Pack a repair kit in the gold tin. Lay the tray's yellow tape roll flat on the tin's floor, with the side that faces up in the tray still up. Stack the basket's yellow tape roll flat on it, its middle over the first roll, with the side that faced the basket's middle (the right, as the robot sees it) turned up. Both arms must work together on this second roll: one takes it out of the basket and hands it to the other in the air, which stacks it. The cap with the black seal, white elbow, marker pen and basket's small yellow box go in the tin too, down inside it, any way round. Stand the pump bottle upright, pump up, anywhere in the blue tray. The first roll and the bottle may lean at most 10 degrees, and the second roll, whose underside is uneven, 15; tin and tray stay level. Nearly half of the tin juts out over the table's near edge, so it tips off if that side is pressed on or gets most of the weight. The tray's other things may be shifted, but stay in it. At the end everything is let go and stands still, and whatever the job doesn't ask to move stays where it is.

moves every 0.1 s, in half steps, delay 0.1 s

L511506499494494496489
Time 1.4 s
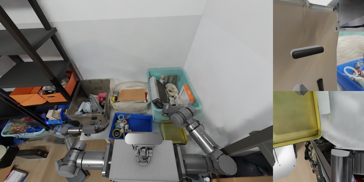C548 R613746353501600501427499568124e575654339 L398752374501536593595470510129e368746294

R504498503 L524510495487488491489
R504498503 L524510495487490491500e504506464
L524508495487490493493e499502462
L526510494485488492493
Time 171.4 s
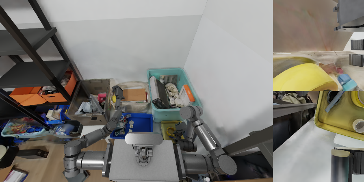C548 R601765345536587465458481411121e588657344 L426753465425564516482457588077e441709341

L504500500
L504500500
L504500500
hold
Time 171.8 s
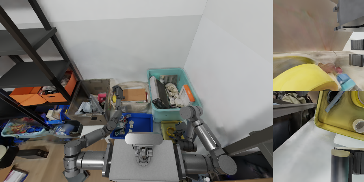C548 R601765345536587465458481411121e588657344 L427753465424564515482457588078e441708342

hold
hold
hold
L499500498497500499488
L496500496497500499488
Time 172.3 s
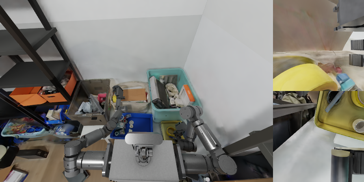C548 R601765345536587465458481411121e588657344 L427753465425564515481457589072e441708341

L496498496499500498492
L496498496500500500490
L496498497
L496498497500500500491
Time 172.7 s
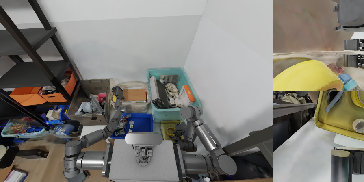C548 R601765345536587465458481411121e588657344 L426753464425565515481458589053e443710339

L496496497500500500489
L498498496
L498498496499500498491
L496498497499500498490
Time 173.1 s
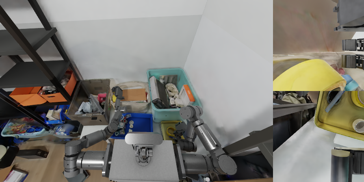C548 R601765345536587465458481411121e588657344 L426752463425565515481458589039e444711338

L496498497
L496498497498500501492
L496496497498500501491
L497498499
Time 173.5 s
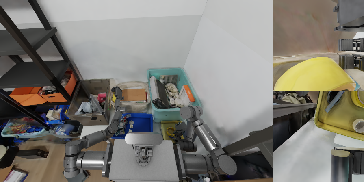C548 R601765345536587465458481411121e588657344 L425752463425565514481458589023e445712337

L497498499500500500491
L496498497500500500490
L496498497500500500496
L496498500500500500493
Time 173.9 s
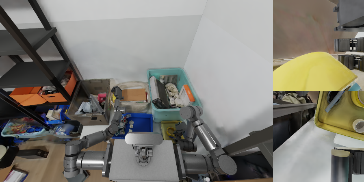C548 R601765345536587465458481411121e588657344 L424751462425565515481458589012e445712337

L497498499500500500495
hold
hold
hold
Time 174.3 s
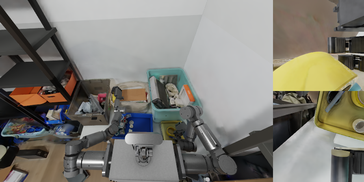C548 R601765345536587465458481411121e588657344 L424751462425565515481458589004e445713336

hold
hold
hold
hold
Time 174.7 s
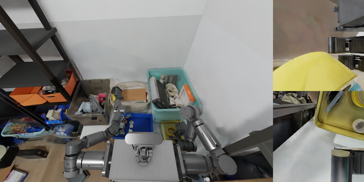C548 R601765345536587465458481411121e588657344 L424751462425565515481458589004e445713336

L506482499
L513466498
L527450495
L538446490
L543446487
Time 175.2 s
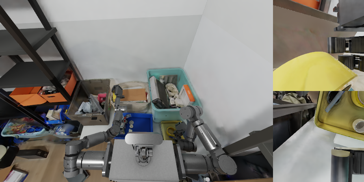C548 R601765345536587465458481411121e588657344 L428743461425565514481458589004e450710334

L541452488
L523474493
L506494499
hold
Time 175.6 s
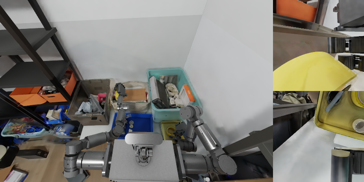C548 R601765345536587465458481411121e588657344 L435735460426565516482458589004e456705331

hold
hold
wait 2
L498496501e499504498
L494488505505500497500e496508500
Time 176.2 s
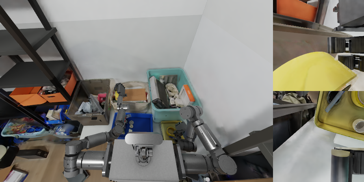C548 R601765345536587465458481411121e588657344 L435736460426565515481458589004e455706331

L489478510512500494500e489516501
L487466513518502491500e483522502
L487456518522504486500e479528502
L491446518527508486500e472534503
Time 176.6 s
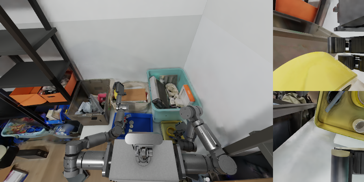C548 R601765345536587465458481411121e588657344 L433730462430568522479451585004e453710331

L501442515530512485500e467540501
L514438511532518484500e462544499
L529440503531524482500e456548498
L546446494529532483500e451550496
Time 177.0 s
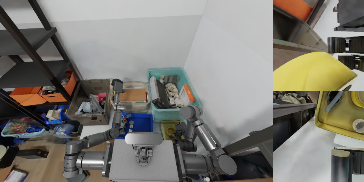C548 R601765345536587465458481411121e588657344 L435717465443569545480436574004e445718331

L564454485527540482500e447550493
L579464471523546484500e444548490
L594478455519550484500e440548488
L603496439511554486500e438546484
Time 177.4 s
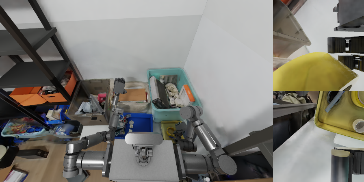C548 R601765345536587465458481411121e588657344 L450708461472565571492425565004e434728330

L607514423505558488500e437542482
L605528411502560490500e437536482
L597542399495560491500e439532482
L587550393490556494500e440528479
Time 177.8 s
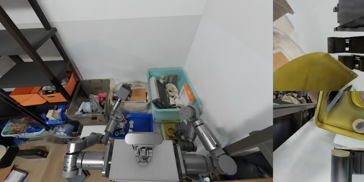C548 R601765345536587465458481411121e588657344 L473712444512564576512423563003e421736326

L575554390488552495500e445522481
L561554395487548496500e451518482
L546550405485540497500e458514483
L532540421486532498500e466510486
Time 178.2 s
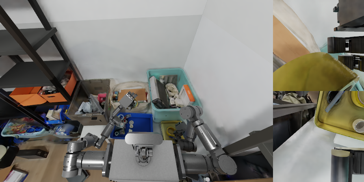C548 R601765345536587465458481411121e588657344 L488723421541570559533429562003e410741322

L521530440490524498500e475506490
L510518466496512500500e484504495
L503506487e494502496
hold
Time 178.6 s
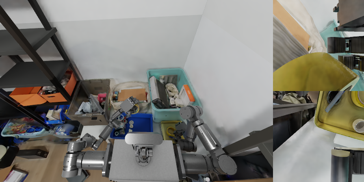C548 R601765345536587465458481411121e588657344 L493729410549573548541432561003e405742320

hold
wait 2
L515510490496506500500e504498503
L552538465482520505500e508494507
L592570429470534511500e514488515
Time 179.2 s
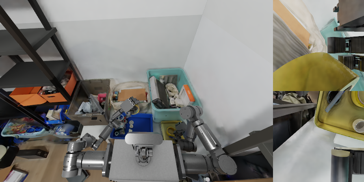C548 R601765345536587465458481411121e588657344 L495731408551575543544435562003e406742321

L612596398462542517500e519484520
L608610378455546523500e522480522
L588614373456546529500e523478524
L559606387463538530500e521478523
